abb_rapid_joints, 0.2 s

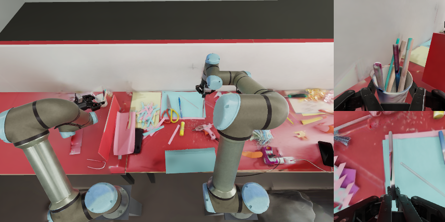R joints 89 -60 91 -119 -90 6, 642 -203 76, -4 1 -100, 11 99 0, 9. L joints 115 -42 106 -191 -150 -129, 623 500 58, 62 -67 -40, -73 -68 0, 67. Camera -86 38 1041, 53 1 -85, 0 -100 -1
T_ROB_R: MoveAbsJ [88.6,-59.7,90.7,-119.4,-90.5,5.8], vmax, fine, tool0;
T_ROB_R: g_MoveTo 9.0;
T_ROB_L: MoveAbsJ [114.6,-41.5,106.3,-191.2,-150.4,-128.9], vmax, fine, tool0;
T_ROB_L: g_MoveTo 67.0;

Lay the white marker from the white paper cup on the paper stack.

T_ROB_R: MoveAbsJ [88.5,-57.6,89.6,-120.2,-90.5,5.6], vmax, fine, tool0;
T_ROB_R: g_MoveTo 0.5;
T_ROB_L: g_MoveTo 27.1;
